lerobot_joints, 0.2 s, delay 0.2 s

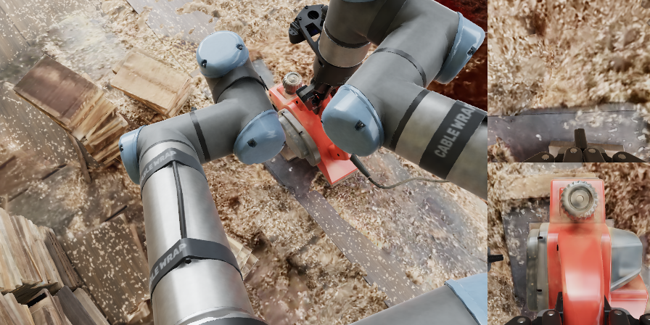R joints -45 -115 -80 -76 90 18, 559 95 164, -1 -1 -100, 44 -90 0, 33. L joints -74 -104 -111 -62 79 -101, 523 219 63, -6 -22 -97, 89 42 -15, 0. Camera 194 281 811, 37 -3 -93, -9 -100 0
{"right_j1.pos": -45.1, "right_j2.pos": -114.9, "right_j3.pos": -79.7, "right_j4.pos": -76.2, "right_j5.pos": 90.0, "right_j6.pos": 18.2, "right_grip.pos": 37, "left_j1.pos": -74.5, "left_j2.pos": -104.0, "left_j3.pos": -110.9, "left_j4.pos": -62.0, "left_j5.pos": 78.7, "left_j6.pos": -100.7, "left_grip.pos": 0}

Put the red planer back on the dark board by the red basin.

{"right_j1.pos": -45.2, "right_j2.pos": -110.4, "right_j3.pos": -85.2, "right_j4.pos": -74.5, "right_j5.pos": 90.1, "right_j6.pos": 20.5, "right_grip.pos": 0, "left_j1.pos": -74.5, "left_j2.pos": -104.0, "left_j3.pos": -110.9, "left_j4.pos": -62.0, "left_j5.pos": 78.7, "left_j6.pos": -100.7, "left_grip.pos": 0}
